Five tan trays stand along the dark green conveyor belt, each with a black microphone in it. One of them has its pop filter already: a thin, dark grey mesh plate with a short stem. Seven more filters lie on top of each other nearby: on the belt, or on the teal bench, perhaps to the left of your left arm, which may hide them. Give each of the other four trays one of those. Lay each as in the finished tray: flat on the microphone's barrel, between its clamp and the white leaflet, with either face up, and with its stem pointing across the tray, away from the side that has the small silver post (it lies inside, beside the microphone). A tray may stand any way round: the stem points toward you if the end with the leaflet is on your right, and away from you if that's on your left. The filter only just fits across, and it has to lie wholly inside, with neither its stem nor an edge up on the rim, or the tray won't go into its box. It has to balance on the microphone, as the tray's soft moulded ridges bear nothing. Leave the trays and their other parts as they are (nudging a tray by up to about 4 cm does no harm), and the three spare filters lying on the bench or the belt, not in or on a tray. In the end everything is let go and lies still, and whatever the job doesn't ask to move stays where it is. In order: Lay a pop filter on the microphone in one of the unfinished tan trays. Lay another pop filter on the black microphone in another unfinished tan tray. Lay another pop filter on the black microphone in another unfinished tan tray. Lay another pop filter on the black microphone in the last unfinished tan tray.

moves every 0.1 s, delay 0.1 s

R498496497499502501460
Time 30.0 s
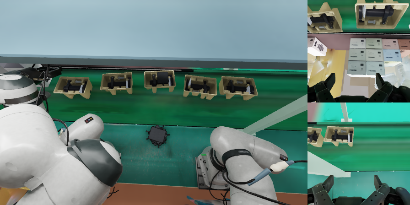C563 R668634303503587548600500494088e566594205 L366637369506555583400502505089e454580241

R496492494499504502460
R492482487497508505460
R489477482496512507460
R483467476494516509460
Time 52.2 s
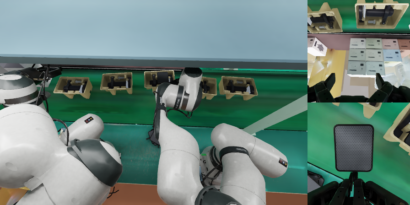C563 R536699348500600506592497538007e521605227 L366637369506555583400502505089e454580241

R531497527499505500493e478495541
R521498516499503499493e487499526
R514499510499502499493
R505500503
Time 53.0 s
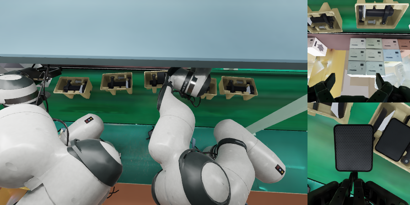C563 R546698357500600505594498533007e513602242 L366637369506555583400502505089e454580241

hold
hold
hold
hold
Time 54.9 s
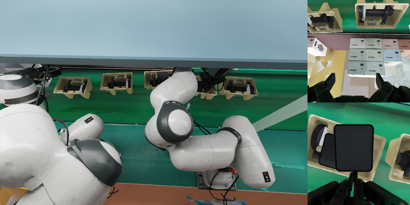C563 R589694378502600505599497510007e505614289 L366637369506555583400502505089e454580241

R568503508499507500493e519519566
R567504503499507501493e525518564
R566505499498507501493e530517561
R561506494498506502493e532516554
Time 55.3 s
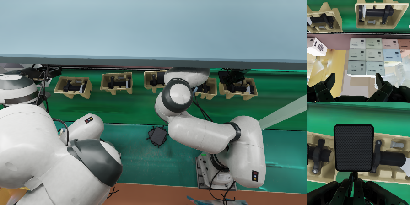C563 R617695378502600502600498498007e513621314 L366637369506555583400502505089e454580241

R554506492498505502493e532515545
R546506490499504501493e530513536
R537506491499503501493e525510527
R525505493500502501493e519507518
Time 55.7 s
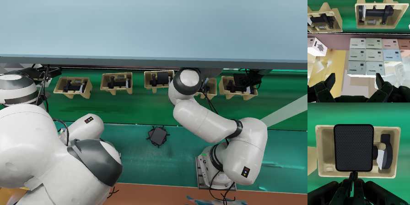C563 R638697373500600500600499491007e524626330 L366637369506555583400502505089e454580241

R514503497e512504511
R505501500e504502504
R500501502
hold
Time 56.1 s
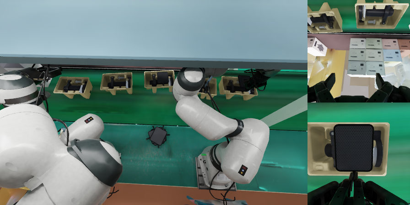C563 R641698372500600500600500490007e528628333 L366637369506555583400502505089e454580241

hold
hold
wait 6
R500505501e501502501
R500514502e501505502
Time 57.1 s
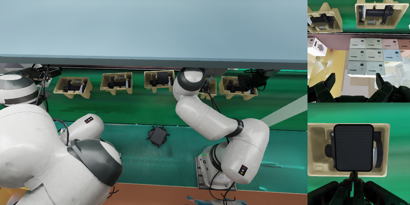C563 R641698373500600500600500490007e528628334 L366637369506555583400502505089e454580241

R501517502e502506502
R501510501e501504502
hold
R499497501
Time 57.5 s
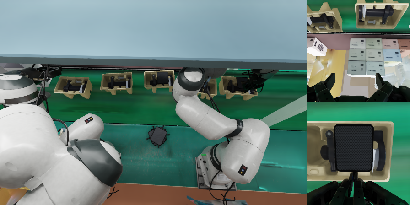C563 R642703373500600500600500490007e528630334 L366637369506555583400502505089e454580241

hold
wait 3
R500506500e501502501
R500519500e501507502
R500524500e501509502
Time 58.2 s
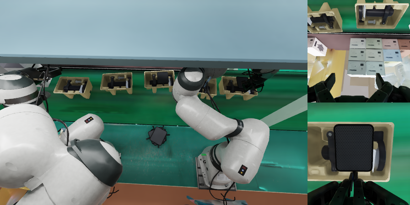C563 R641705373499600500600501491007e528630334 L366637369506555583400502505089e454580241

R502516499e501507502
R502503500
R501498501
hold
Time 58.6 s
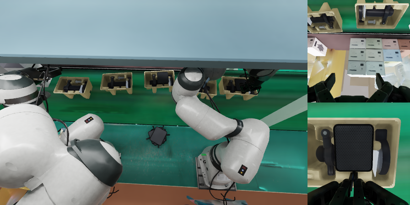C563 R641709373500600500600500490007e528632334 L366637369506555583400502505089e454580241

hold
hold
R501501500500500500514
R501501500500500500513
R500501500500500500513e502490500
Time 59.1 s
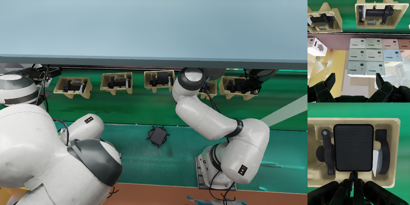C563 R641709373500600500600500490015e528631334 L366637369506555583400502505089e454580241

R500501501500500500505e502490500
hold
hold
hold
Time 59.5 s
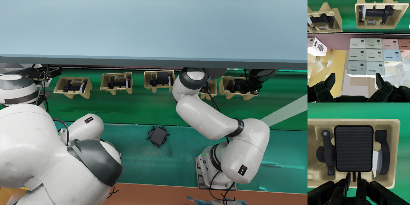C563 R641709373500600500600500490020e529629334 L366637369506555583400502505089e454580241

hold
hold
hold
hold
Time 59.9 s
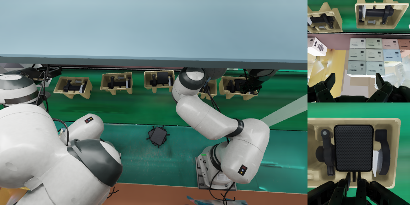C563 R641709373500600500600500490020e529629334 L366637369506555583400502505089e454580241

hold
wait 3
R500487500e500495499
R500463500e500488498
R498453500e500485497
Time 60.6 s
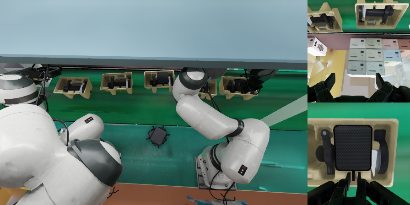C563 R642701373500600500600500490020e529627334 L366637369506555583400502505089e454580241

R497471500e500490498
R499497499
R500507499
hold
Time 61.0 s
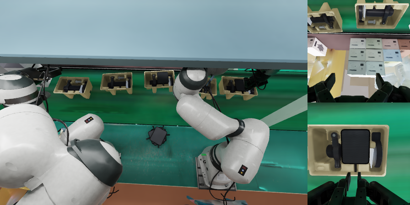C563 R642697373500600499600500490020e529624333 L366637369506555583400502505089e454580241

hold
hold
hold
hold
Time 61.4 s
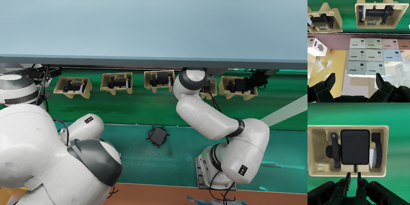C563 R641697373500600500600500490020e530625334 L366637369506555583400502505089e454580241

hold
R506500499500501500500e505501504
R522499498500505500500e517501513
R544497496500509500500e536501525
R564496493500511500500e553502533
R572497488500512501500e563502534
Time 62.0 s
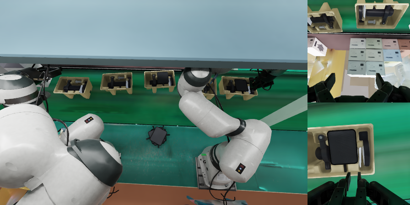C563 R656695371501600500598499479020e540626340 L366637369506555583400502505089e454580241

R570498483500512501500e564503527
R563499480499511501500e558503519
R550499482499509500500e546503512
R530499489500505500500e528502506
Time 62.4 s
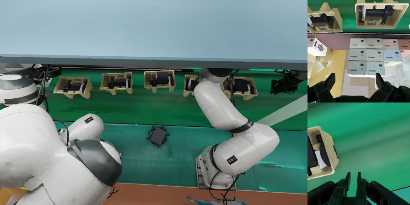C563 R685695361499600500593501462020e562626349 L366637369506555583400502505089e454580241

R509499497e509501502
R498499501
R498499501
hold
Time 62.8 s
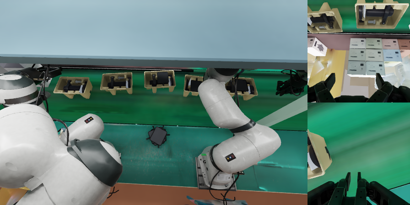C563 R685695362500600500592501462020e566627350 L366637369506555583400502505089e454580241

R502500499
hold
hold
hold
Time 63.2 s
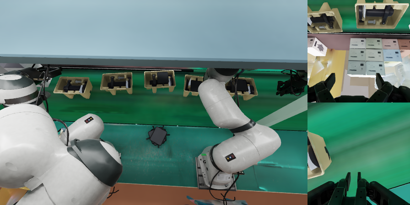C563 R686695361500600500592500462020e567627350 L366637369506555583400502505089e454580241

hold
hold
L500506498500502500460
L501511497500504500460
L501523493501508500460
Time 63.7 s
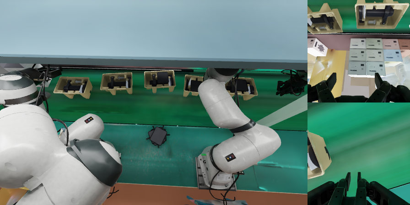C563 R686695361500600500592500462020e567627350 L367639368508555583400502508074e452578241

L501530491502510500460
L501544487502514499460
L501551485502518500465
L500555484502519500476
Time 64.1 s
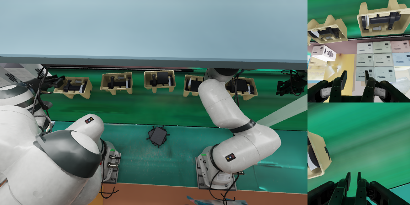C563 R686695361500600500592500462020e567627350 L368659362527552581405501531028e437569249

L499554484503519500486e436468546
L500544487502516500500e445477545
L499536489502513500500
L499522493501508500500
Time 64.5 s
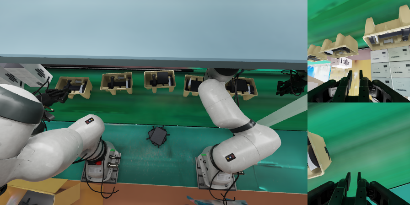C563 R686695361500600500592500462020e567627350 L368675357542551575413500549019e419561261

L501515495501505500500
L500506498
hold
hold
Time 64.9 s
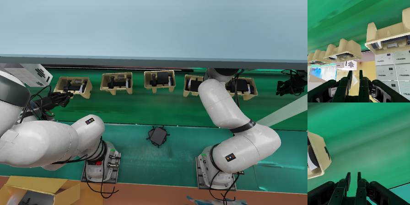C563 R686695361500600500592500462020e567627350 L369679356545550574415500552019e412560267

hold
L501500500500501500500e498500501
L505499501501504501500e499500499
L511498501502508504500e500501496
L517496502503512506500e501501493
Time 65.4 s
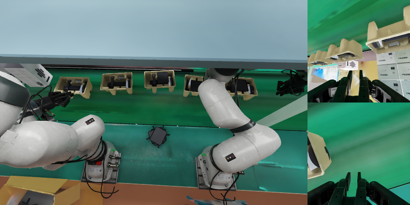C563 R686695361500600500592500462020e567627350 L372679356550550571420495560019e412560266

L523494502504516508500e503502489
L528493501505520510500e502502485
L532494499506523511500e501503483
L535493497508526512500e499504481
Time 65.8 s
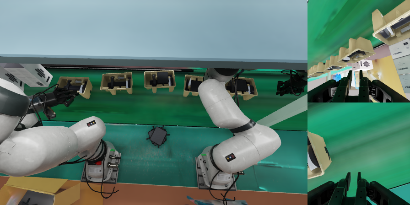C563 R686695361500600500592500462020e567627350 L382676357560553560440481578019e412561261

L538494493509529512500e496505479
L539494490510532513500e493506477
L540495487512535513500e489508475
L539496485514537512500e484509474
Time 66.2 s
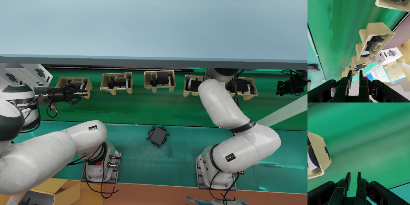C563 R686695361500600500592500462020e567627350 L401674352574559532495457590019e408564252

L537498481515539512500e479511475
L534499479516541511500e475513476
L531500477518542510500e470515477
L527503476518544509500e463517480
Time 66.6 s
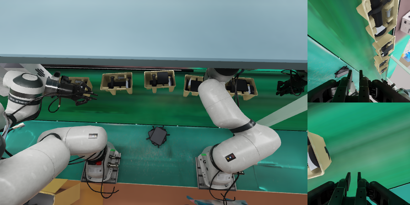C563 R686695361500600500592500462020e567627350 L414674344575566505547442567019e399568245

L523505476519546508500e458519484
L520506477519547506500e453521491
L515508479519547504500e450523497
L511511482519548503500e448525504
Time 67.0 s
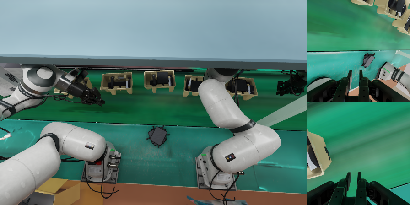C563 R686695361500600500592500462020e567627350 L422677334561576476578438502019e382576242

L510512486519549501500e446527512
L509514490518549500500e446528520
L508515494517549499500e448530527
L508516499517549498500e451532534
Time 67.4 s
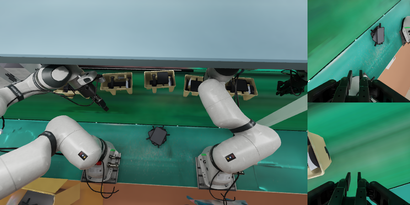C563 R686695361500600500592500462020e567627350 L426683329536585462553448433019e361586250

L511517503516548497500e455533541
L514518506515547497500e461534547
L517518508514546496500e467534552
L520518510513545496500e473534555
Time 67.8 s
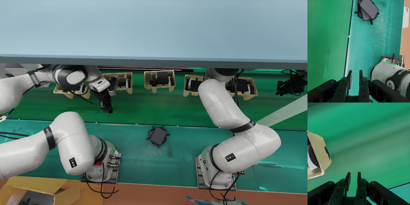C563 R686695361500600500592500462020e567627350 L431690331513593465489466407019e346599269

L523518510512543496500e480534556
L527517509511541496500e487534557
L531516508510539495500e493533557
L532515506510537495500e499532554
